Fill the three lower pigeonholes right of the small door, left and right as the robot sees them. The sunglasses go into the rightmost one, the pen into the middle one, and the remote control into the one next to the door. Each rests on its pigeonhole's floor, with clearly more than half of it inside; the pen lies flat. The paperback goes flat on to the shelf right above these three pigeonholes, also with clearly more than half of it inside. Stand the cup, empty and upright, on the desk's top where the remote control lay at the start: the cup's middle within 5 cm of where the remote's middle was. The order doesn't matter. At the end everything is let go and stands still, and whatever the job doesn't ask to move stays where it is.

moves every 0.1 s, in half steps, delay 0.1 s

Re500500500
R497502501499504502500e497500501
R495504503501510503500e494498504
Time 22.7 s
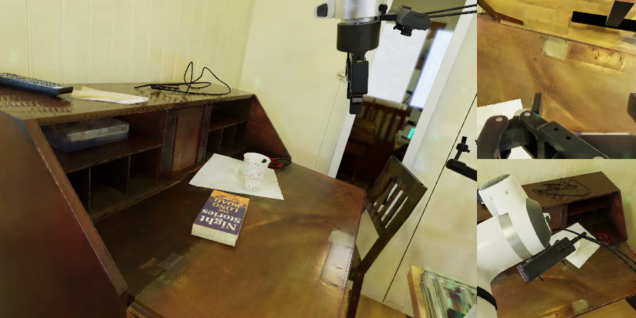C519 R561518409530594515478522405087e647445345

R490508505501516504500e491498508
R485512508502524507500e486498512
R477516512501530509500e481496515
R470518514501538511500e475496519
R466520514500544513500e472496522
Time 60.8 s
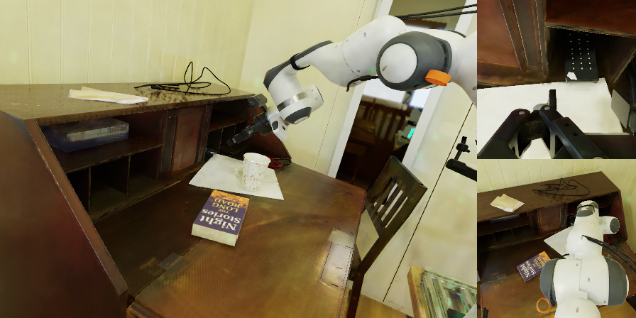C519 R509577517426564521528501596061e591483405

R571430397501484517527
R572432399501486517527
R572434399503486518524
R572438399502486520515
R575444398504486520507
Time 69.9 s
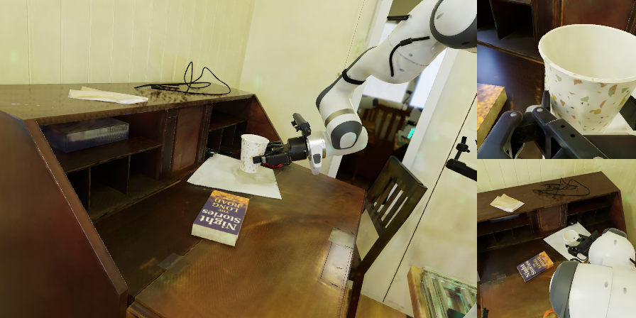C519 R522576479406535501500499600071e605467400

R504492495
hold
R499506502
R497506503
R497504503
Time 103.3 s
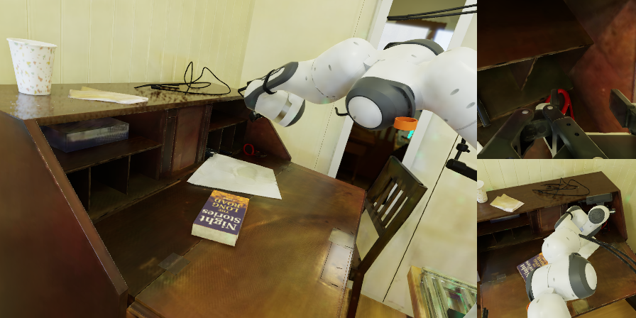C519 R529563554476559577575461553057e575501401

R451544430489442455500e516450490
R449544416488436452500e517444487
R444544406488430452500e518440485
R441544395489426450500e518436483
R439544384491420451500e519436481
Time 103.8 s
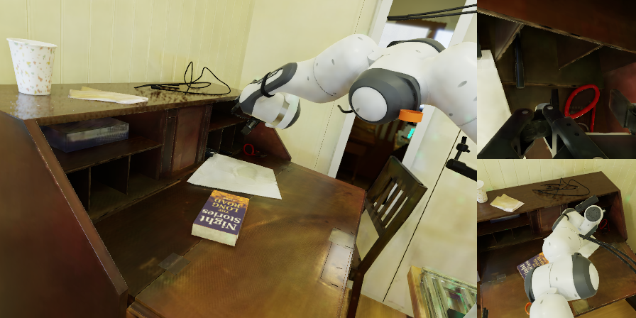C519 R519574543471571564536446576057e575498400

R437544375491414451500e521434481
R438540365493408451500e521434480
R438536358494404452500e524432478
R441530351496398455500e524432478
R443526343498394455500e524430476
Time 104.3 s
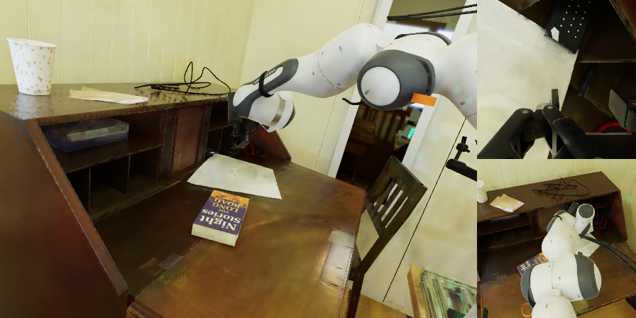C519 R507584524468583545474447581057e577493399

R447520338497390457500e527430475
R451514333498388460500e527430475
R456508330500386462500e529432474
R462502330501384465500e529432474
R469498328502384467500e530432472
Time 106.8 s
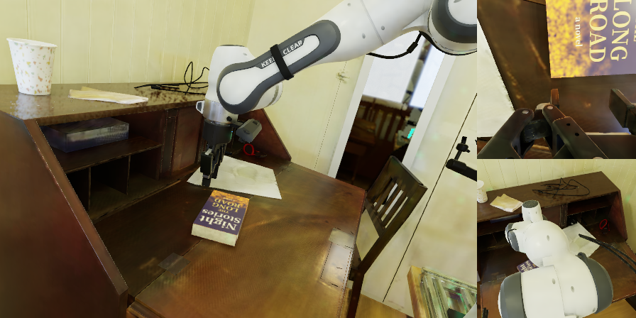C519 R493588442501600501475501403057e586470386

R505484464497484501500
R505484464497484501500
R504484468497488501500
R503488478497492501500
R504494489
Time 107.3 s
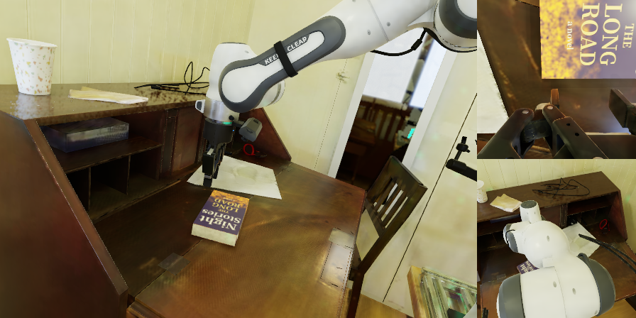C519 R494585438500600500481500402057e587468385

hold
R499504502
R497504503
R493504502
R492504499
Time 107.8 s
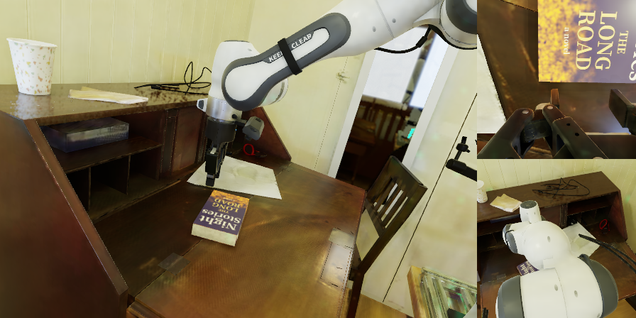C519 R495585438501600500482500402057e589467384

R492504499
R492504499
R492504499
R491504501
R493504502
R493502502
R492502504
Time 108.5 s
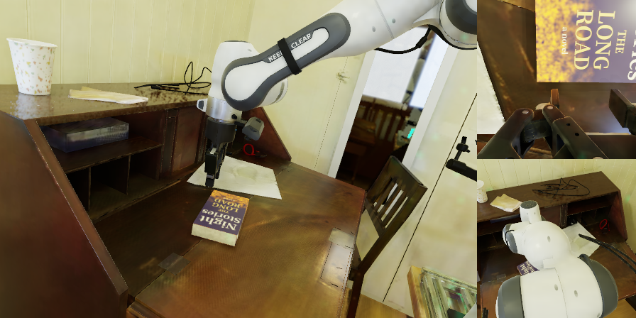C519 R495585437500600499482499402057e588467384

R492500504
R495500503
R496500501
hold
hold
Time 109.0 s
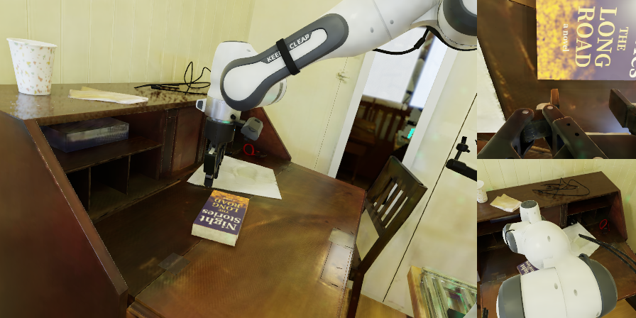C519 R494585438500600499481499402057e588468385

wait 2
R491520501
R482538503
R476556503
R471568505
R477570507
R484566510
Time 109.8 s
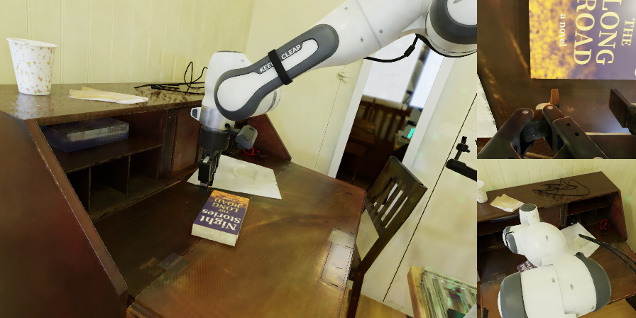C519 R491594437500600498483498402057e584472387

R503552509504506499500
R518540510504510499500
R537520510505514497500
R551508506505518497500
R569498501505524497500
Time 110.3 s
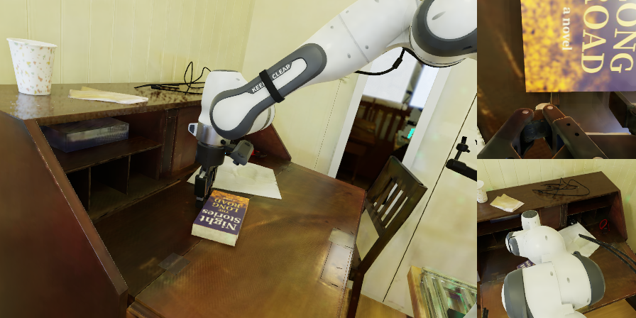C519 R492603438500600498479498402057e582475389

R582492495504528499500
R600488488503536499500
R613484482503540499500
R622484474503544499500
R626484467503544499500
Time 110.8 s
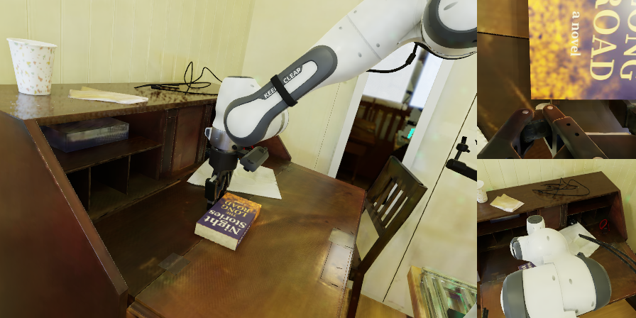C519 R503604438499600499461499408057e586470387

R626486461501544498500
R623488456501544498500
R611488454501540498500
R601488455501536498500
R585488458501528498500
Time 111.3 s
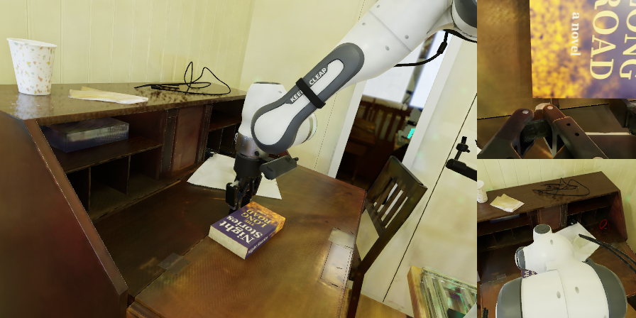C519 R520604433499600499439499421057e593463382

R573488463503524499500
R554488469503518499500
R541490476503512499500
R529466482501508498500
R520442490
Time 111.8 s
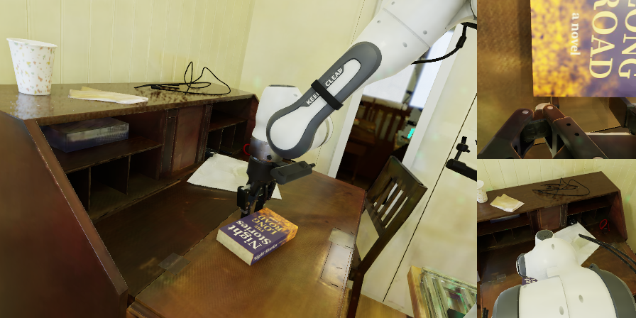C519 R525603431499600500434499425057e597459379

R515416492501508498500
R514396490499510497500
R512414476499524497500
R509438465499538497500
R509468452499548496500
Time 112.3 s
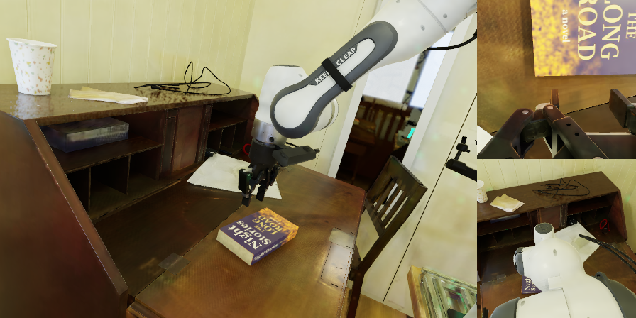C519 R523590431498600501428499431057e601455375

R510486442497554495500
R513494441497558495500
R514494444497560495500
R515490446499560496500
R515488446499560496500
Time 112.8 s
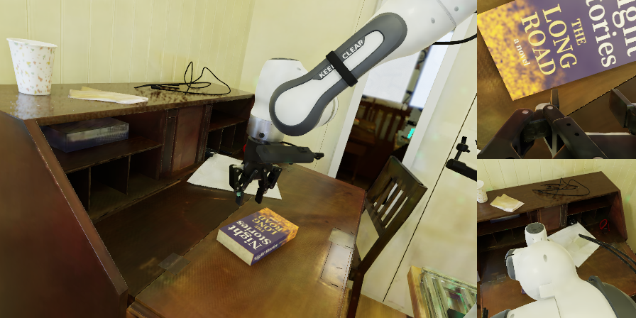C519 R519589422498600500409498458057e602454372

R515486446499560496500
R517486449499558496500
R517486449499558496500
R518486449499560496500
R518488449500560494500
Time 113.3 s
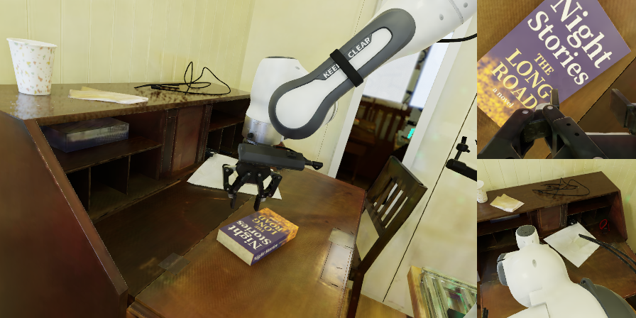C519 R516588413498600500400498493057e602453369

R518488449500560494500
R518488449500560494500
R518488451500558494500
R517488453500558494500
R519488454500558494500
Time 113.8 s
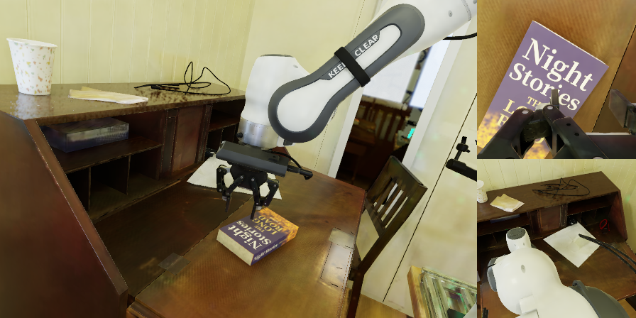C519 R513588404498600499405498531057e601452366

R524488466502542494500
R525488468502540494500
R526488473502538494500
R527490475502538494500
R529490482502528494500
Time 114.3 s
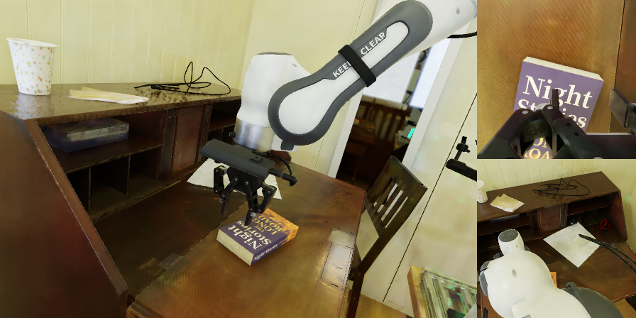C519 R511587398497600499414498551057e601452365

R529490482502524494500
R528490484502524494500
R527490481502526494500
R528490484502522494500
R528490484502520494500
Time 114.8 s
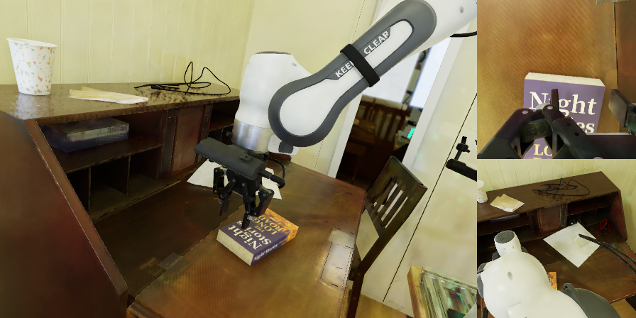C519 R510587395497600499422498562057e601452364

R530490485502518494500
R531492489502514494500
R532492491502510494500
R533492496502506494500
R532492498502506494500
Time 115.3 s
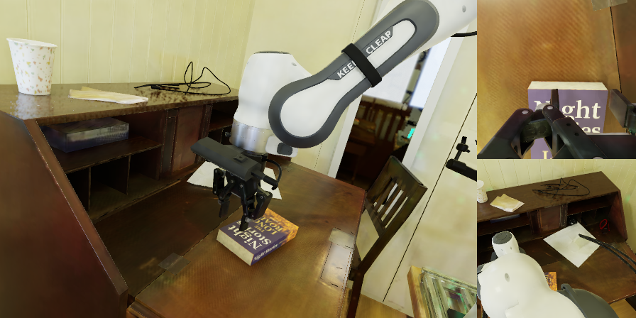C519 R510587394497600499425498567057e602452363

R532490498502504494500
R532490498502504494500
R528490498502504494500
R521492499
R511496499
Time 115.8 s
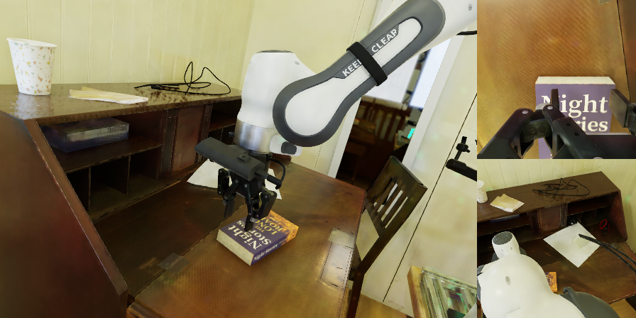C519 R514586393500600500427500568057e603451363

R504500499
hold
R497504501
R495504503
R495504503
R495504503
R495504503
R495504503
R495504503
R495504503
R482522496500498500500
R469540492
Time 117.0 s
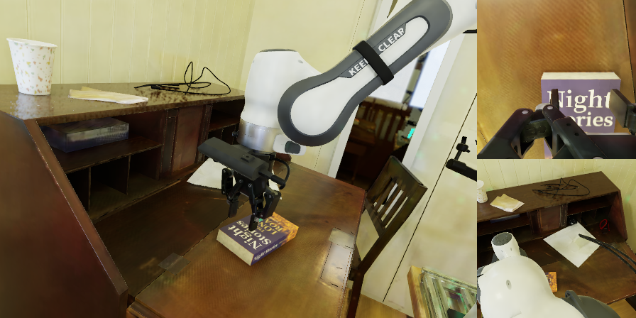C519 R514587393501600500427501568057e602452363

R461556490499496502500
R453568489
R460572493501496503500
R468570496
R483556507501502504500
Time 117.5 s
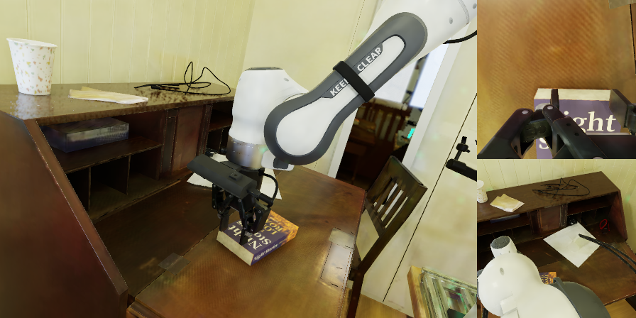C519 R511598392502600500425502567057e595455364

R494544519501504504500
R506524533501508504500
R513510546501510504500
R525502560500514506500
R534500570500518506500
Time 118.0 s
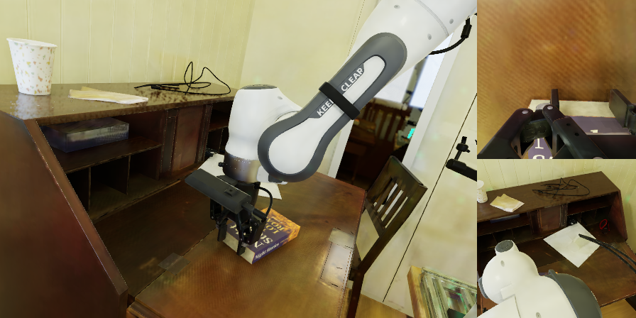C519 R512602396502600500428501569057e592458367

R545500575500522506500
R553500576498524506500
R560498574498526506500
R563496571498526506500
R567494566498526506500
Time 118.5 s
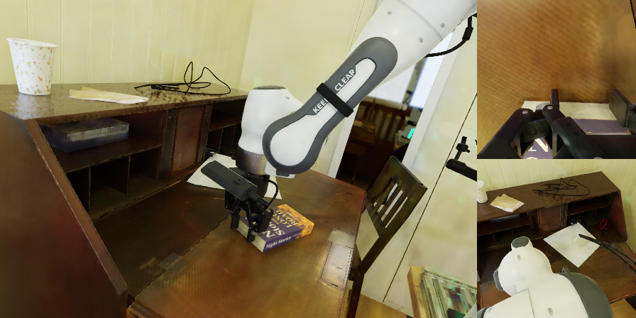C519 R521603412503600501438501579057e593458370

R568492562498526506500
R571490559498528508500
R574490557499528508500
R576490556499528508500
R580490553499526508500
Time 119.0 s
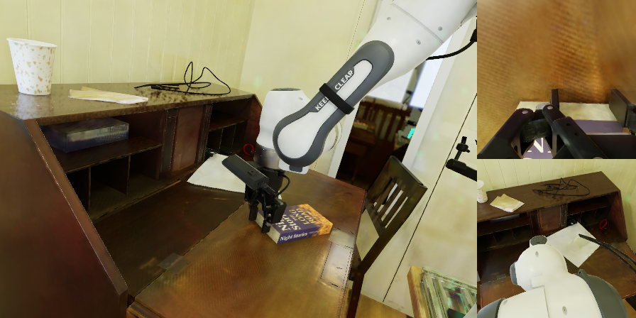C519 R533604425503600501452501588057e596457374

R581490549499526508500
R581490547499526508500
R585490544500526506500
R586492540500524506500
R587492536499524508500
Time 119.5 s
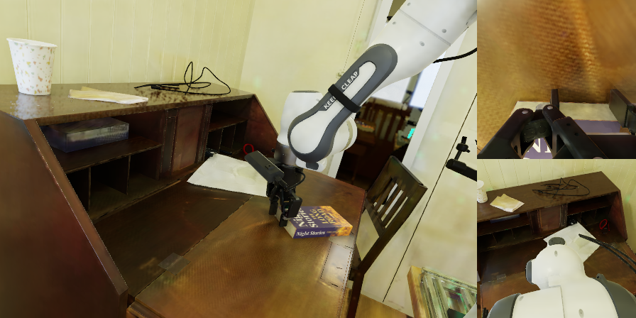C519 R547604436504600500467501594057e601456376

R588492534499524508500
R591492531499522508500
R593492530499520508500
R585492523501516509500
R577490516502514507500
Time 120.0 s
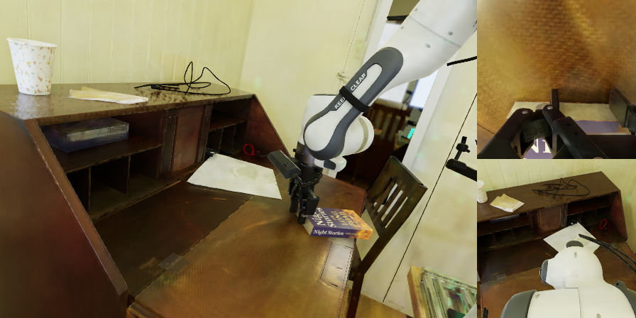C519 R563605444503600500481501598057e605454378

R562490509502510507500
R551490504502508507500
R534490500501504509500
R522492497501502509500
R508472494502500507500
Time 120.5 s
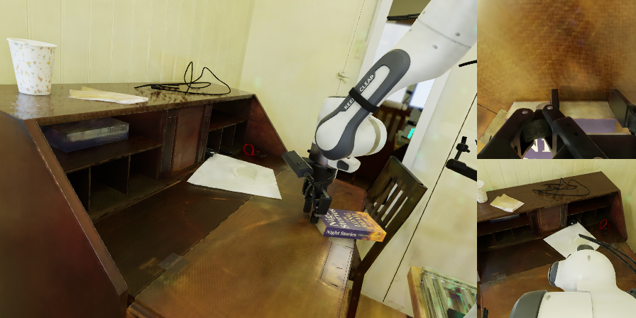C519 R571605446503600500487501599057e608453378

R501454492502500507500
R494432498500500506500
R490416499
R487400513499500504469
R484390529499500504469
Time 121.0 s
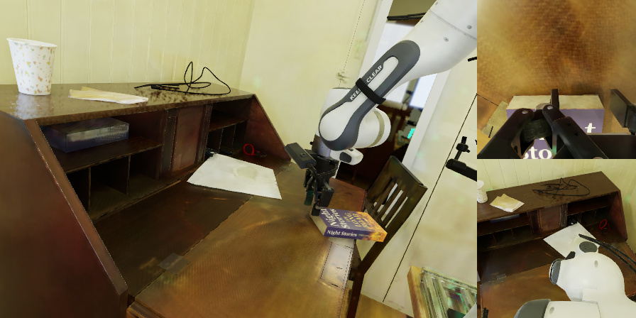C519 R570596448501600500486500599054e612451376

R485396535499502502472
R486404537499502502481
R491428529499502502490
R495446522
R499468510
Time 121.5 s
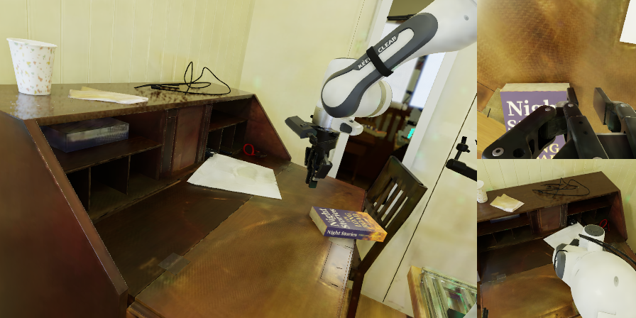C519 R566580455500600500487500599025e618448372

R503482503
R505488497
R506492496
R506492496
R505492497
R503490497
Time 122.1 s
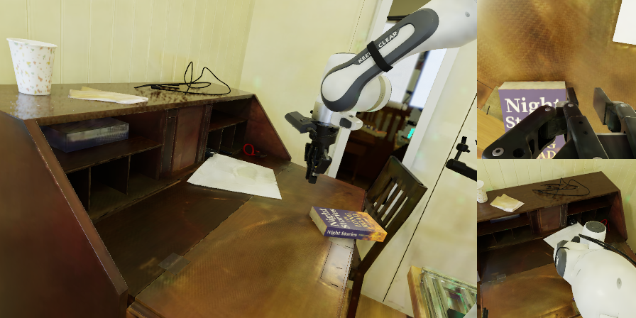C519 R566579456500600500487500599025e619448372

R503492497
R501492498
R499496497
hold
R499502496
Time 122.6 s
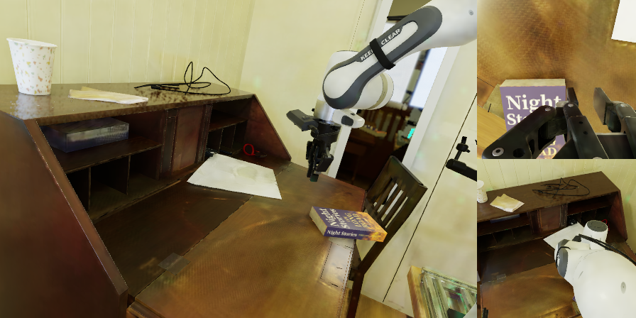C519 R567578456500600500487500599025e620448371

R499504496
R499504497
R501504498
R501504498
hold
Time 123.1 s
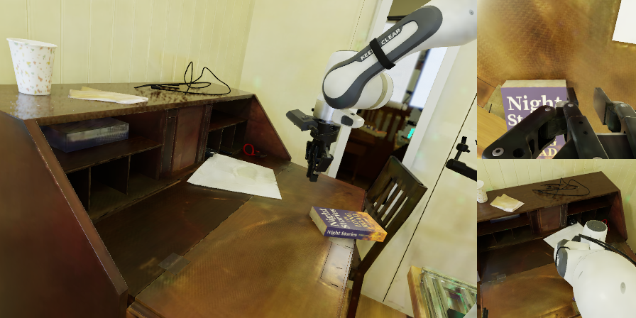C519 R567578455500600500487500599025e620448371

hold
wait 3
R493500515504502501500e494502504
R474500548511508506500e480510517
R445500598522518511500e457520537
R414502657532528519500e429538563
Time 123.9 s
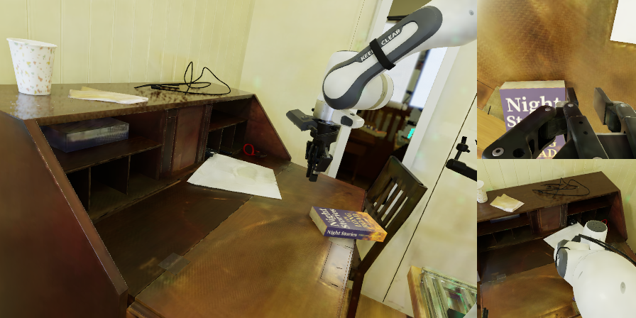C519 R565577459498600504490496599025e617449374

R385512707540538527500e405560593
R365524744545548537500e387586621
R396532687531536529500e408576603
R394540699531540533500e409596614
R390538717536548545500e416616624
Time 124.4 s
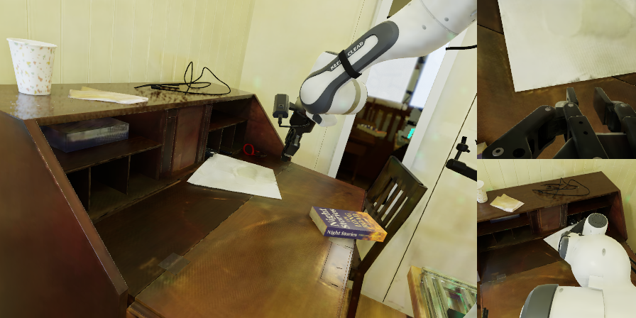C519 R547577492484594530517473595025e606458386

R389534746542558558500e422642639
R420534689530542545500e440618609
R440542687530546550500e449636612
R457540686532552557500e463650610
R477536690536558564500e475664610
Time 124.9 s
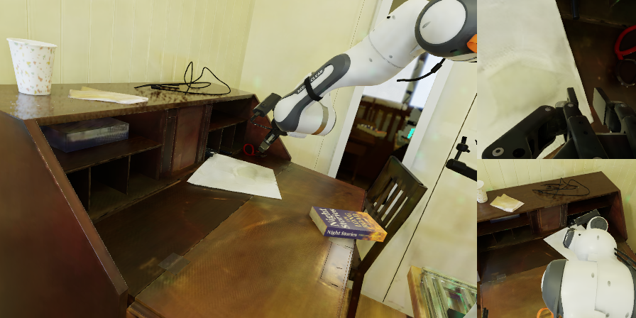C519 R535581525470578556554465577025e598477405

R506542678534558564500e486670603
R528544654530554558500e493664588
R536538623525546548500e498642566
R526524588520534536500e496610545
R507510557514520523500e492574525
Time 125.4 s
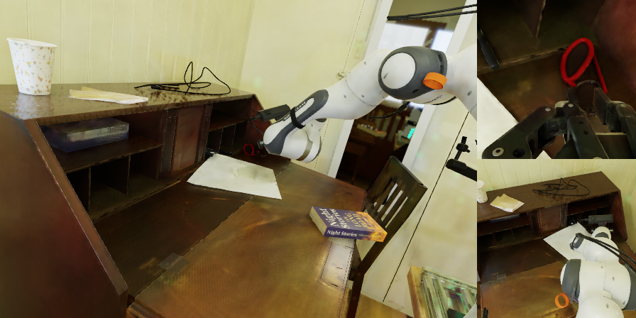C519 R541588549470557576584478550025e597497418

R491500533510512514500
R488494519508506507500
R487494513508504502500
R491498510506502502500
R493502508506502500500
